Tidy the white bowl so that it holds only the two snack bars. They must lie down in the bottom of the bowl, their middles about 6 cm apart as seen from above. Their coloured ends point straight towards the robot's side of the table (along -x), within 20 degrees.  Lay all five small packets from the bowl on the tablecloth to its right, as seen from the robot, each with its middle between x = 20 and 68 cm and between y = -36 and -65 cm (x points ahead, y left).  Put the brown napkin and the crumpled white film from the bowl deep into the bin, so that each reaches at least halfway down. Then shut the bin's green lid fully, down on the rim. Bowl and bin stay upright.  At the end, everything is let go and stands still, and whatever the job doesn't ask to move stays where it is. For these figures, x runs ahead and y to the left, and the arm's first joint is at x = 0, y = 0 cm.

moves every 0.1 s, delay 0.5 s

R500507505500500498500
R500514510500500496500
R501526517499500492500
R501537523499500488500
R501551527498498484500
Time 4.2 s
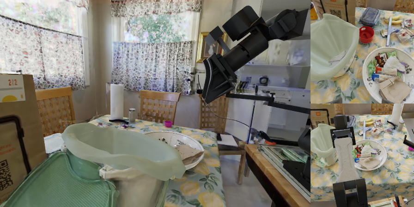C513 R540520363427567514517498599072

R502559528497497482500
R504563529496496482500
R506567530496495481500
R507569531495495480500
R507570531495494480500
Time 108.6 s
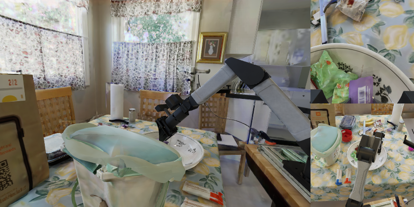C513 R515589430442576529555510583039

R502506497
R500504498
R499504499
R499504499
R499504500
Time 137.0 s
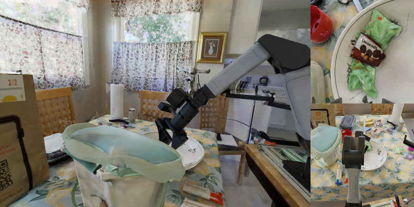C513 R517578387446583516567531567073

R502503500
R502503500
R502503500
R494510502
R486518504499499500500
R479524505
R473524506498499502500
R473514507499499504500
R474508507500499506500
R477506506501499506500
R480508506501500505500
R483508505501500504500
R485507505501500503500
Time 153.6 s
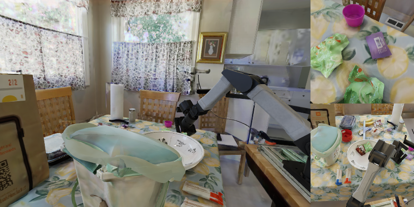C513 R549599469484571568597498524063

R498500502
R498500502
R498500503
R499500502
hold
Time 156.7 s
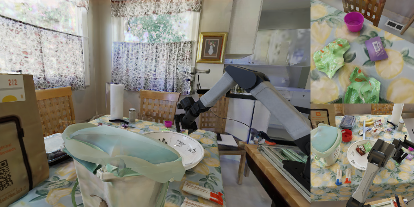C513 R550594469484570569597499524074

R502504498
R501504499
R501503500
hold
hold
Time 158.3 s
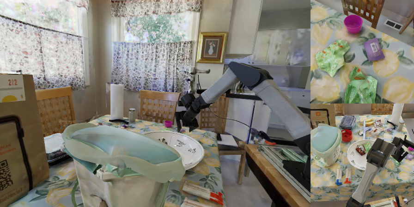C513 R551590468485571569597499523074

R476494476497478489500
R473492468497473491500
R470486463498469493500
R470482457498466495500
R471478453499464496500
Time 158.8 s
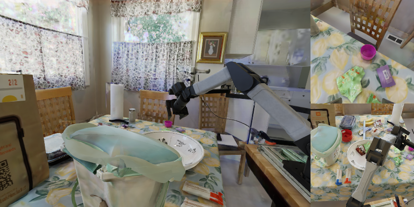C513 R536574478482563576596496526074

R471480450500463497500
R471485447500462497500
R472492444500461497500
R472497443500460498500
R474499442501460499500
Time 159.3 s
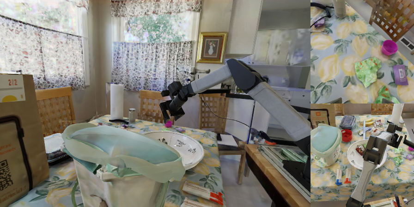C513 R528574465468570564583488555074

R474498443502460501500
R474497445502461503500
R473495447503462505500
R473494450504464506500
R474494452504465507500
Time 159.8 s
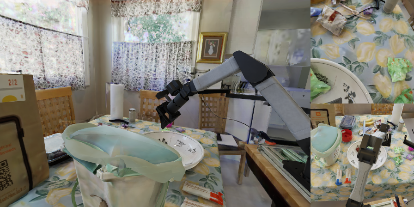C513 R521573446451575545556488582074

R476494456504468507500
R478493460504471508500
R480492468504476508500
R481491474504479508500
R483487485505485508500
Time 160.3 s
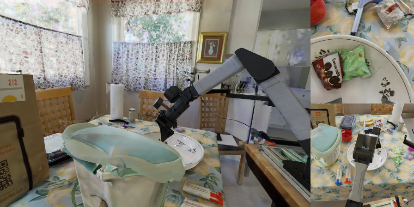C513 R515580421441579514512492599074

R485486493504489508500
R488486498504493507500
R488485500504495507500
R489485500504495506500
R489485500504495506500
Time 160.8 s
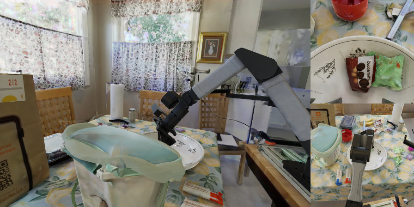C513 R512583408439579497486493599074

R490487500503496506500
R492490500502497504500
R495496499
hold
R500502499
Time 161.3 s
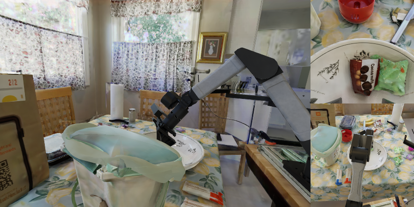C513 R511583406437578494480492598074

R501502500
R501502501
R501502501
R501502501
R501502501
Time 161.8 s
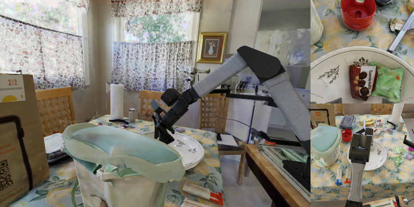C513 R508579406434575494477488597074

R501502501
R501502501
R501502501
R496511502499502500500
R491521503499503499500
R488528504498504499500
R486533504498504499500
R489529502498504499500
R490523502499504500500
R490518503501503501500
R490516505501503502500
R492515505501503501500
R494516504501503501500
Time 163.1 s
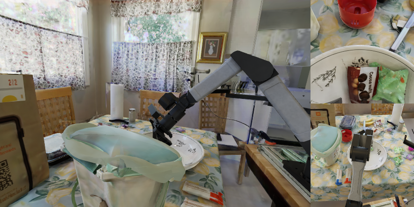C513 R506586406435576493478490597074

R494516503501503500500
R495517503501503500500
R496519502500503500500
R496517502500503499500
R497514502500503499500
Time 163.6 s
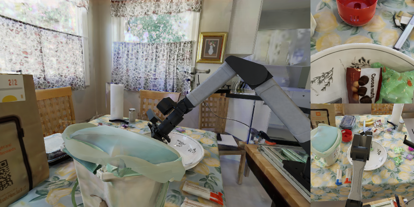C513 R505590406434575493478491597074

R497512502500503499500
R498512502500503499500
R498512502500503499500
R498512502500503499500
R499511501
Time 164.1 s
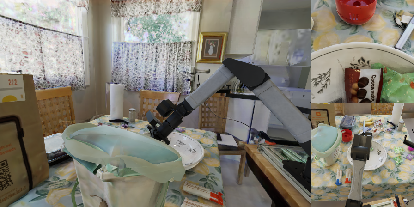C513 R504592406434575493478490597074

R500511500
R502510499
R503509498
R503509498
R503509498
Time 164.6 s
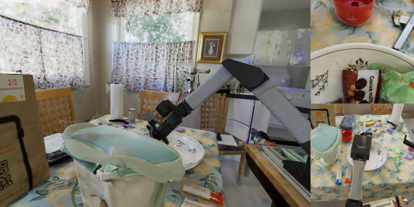C513 R503593407433574494480489597074

R503509498
R503508498
R504509498
R504508498
R504508498
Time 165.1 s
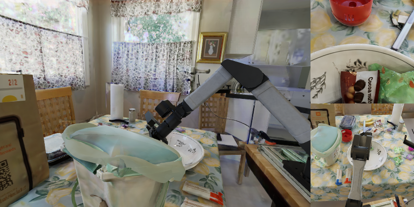C513 R502593408433574495481489598074

R504509498
R504504498503500499500
R504500497506500500500
R505501497507499500500
R506501496507499500500
R507503496505499500500
R507505496503498499500
R507505496502498499500
R507505495502498498500
R508505495501498498500
R508505496501498498500
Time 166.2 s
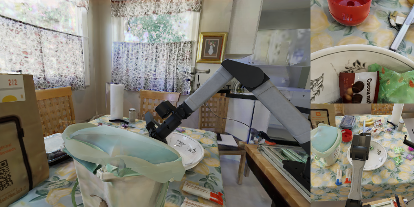C513 R502594408432574500483484597074

R508505495501498498500
R508505495501498498500
R508504495500498498500
R509504495499497498500
R509504495499497498500
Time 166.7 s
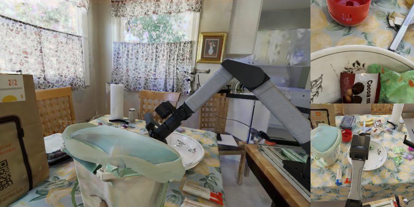C513 R502594408432573502483482597074

R509504495499497498500
R508504495499497498500
R509504495499498498500
R509504495499498498500
R509503495499498497495
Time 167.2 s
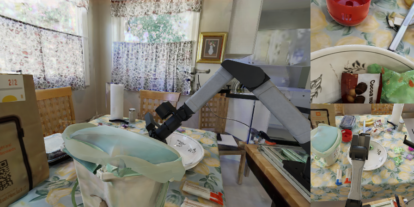C513 R501594408432573503484480597074

R509503495499498497495
R509503495499498497493
R509504493498497497493
R509504493498498497495
R509503493497498497493
R509503493497499497493
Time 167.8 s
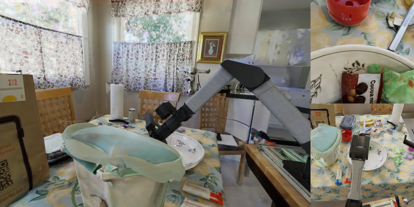C513 R501594408431572504484480597070

R508503494497500497495
R507502496497500497493
R506501497497500497507
R505501497498500498500
R503495499
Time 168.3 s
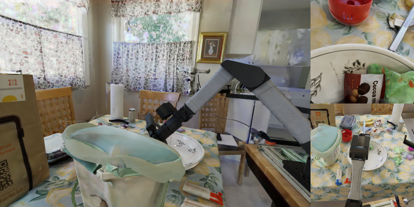C513 R502594408431572503482478596061

R502490500
R501480501
R498469503
R493462506502501503500
R487455509504501506500
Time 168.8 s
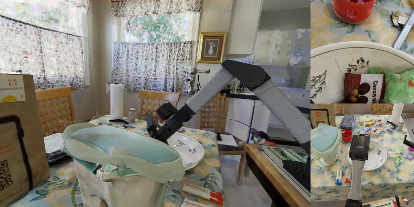C513 R503595407432574501481481596061

R481454513505501509500
R476454516507501511500
R472457517507501513500
R470460519508501514500
R469460519508501514500
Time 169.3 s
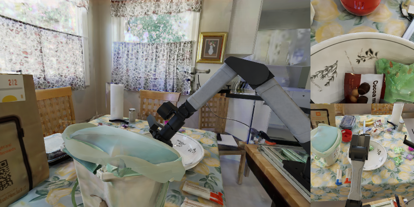C513 R508595403439579497479488597061

R468460520508501514500
R468460520508501514500
R467459520509501515500
R469462519508501514500
R476471516507501512500
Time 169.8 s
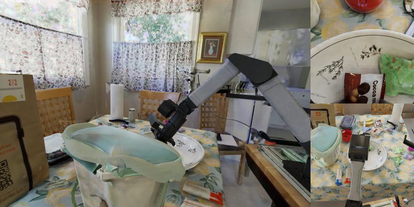C513 R511592402443582495478491597061

R482483512505501509500
R491495507503501505500
R497502503
R499504501
R501505500
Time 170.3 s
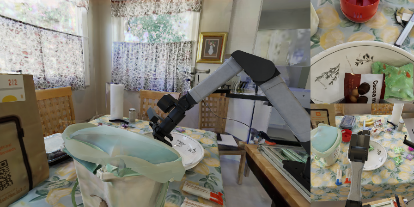C513 R507585404438578498479486597061

R503506500
R504507500
R504507499
R503507499
R503507499
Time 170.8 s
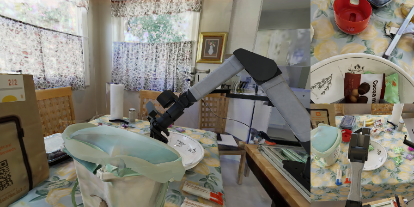C513 R503581407432574501481481596061

R504507499
R503507499
R503498506500504501500
R503490514500508503500
R502477525501513507500
R502465536502518511500
R500454548503523514500
R498443555504526518500
R494440560505527520500
R491439564505529521500
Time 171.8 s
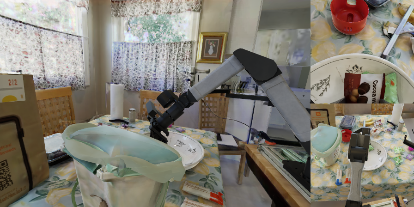C513 R503581408432573503484481597061

R489445569505530521500
R487449573505530522500
R488467574503529521500
R491491573500529518500
R495516568497527513500
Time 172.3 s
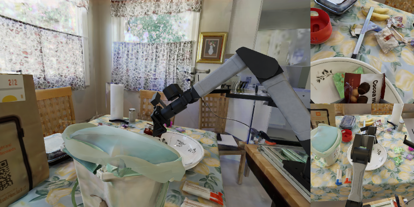C513 R505572425427564525515480597061

R497527564495525511500
R498532556494522510500
R498533552495520509500
R500539541494516506500
R501547531492513503500
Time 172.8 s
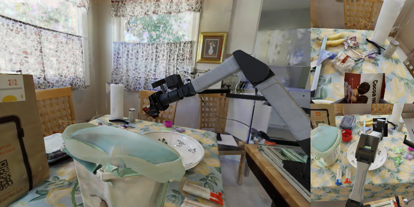C513 R501558453429543555554483583061

R505558514490508499500
R508566502488505495500
R509557496490503495500
R507543496493502496500
R504528499496501497500
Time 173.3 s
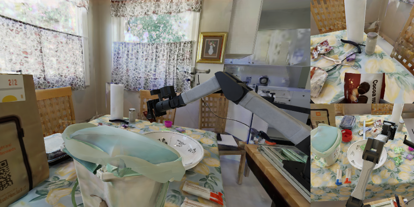C513 R499572474440539570574494567061

R502520501
R501514502
R502512501
R501508502499500500514
R501505502499500500513
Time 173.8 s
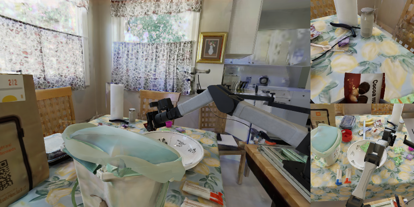C513 R501591475445547569578499563061

R501504502499500500509
R501504502
R501502502
R502500500
R502495499
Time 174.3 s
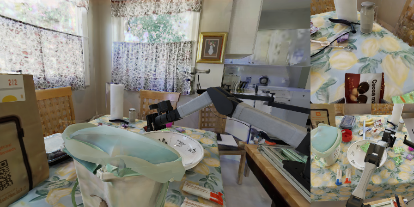C513 R501594475446548569578499563069

R501490498
R501486497
R501482497
R500480498
R499477499
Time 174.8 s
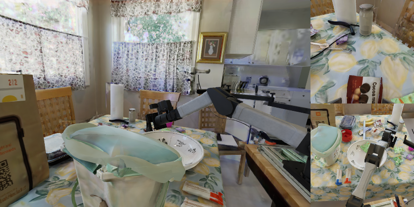C513 R501593476446547569578499562074

R499476499
R498475500
R498474500
R498474501
R497474501
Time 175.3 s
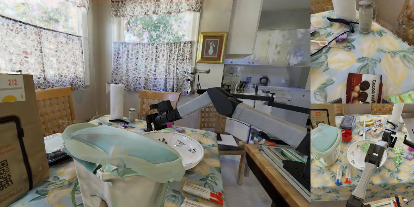C513 R502595475446549569578499562074

R497474501
R497474501
R496475502
R497483502
R499496500
R501508498
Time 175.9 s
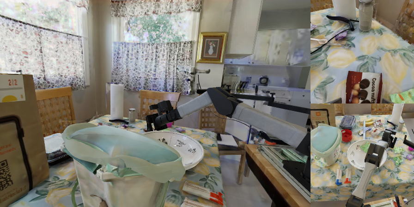C513 R502595475447551568578499562074

R502512497
R502512497
R502511498
R502511498
R502511498
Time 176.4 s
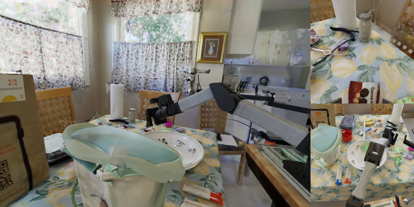C513 R501586476446547569578499562074

R502511498
R502511498
R501511498
R499500499
R497489500499499500500
R495476496499496501495
R492462494500494501495
R492453484501491500493
R492442476502488498493
R494435464505485496495
R495437457506482495493
R495451443506479492493
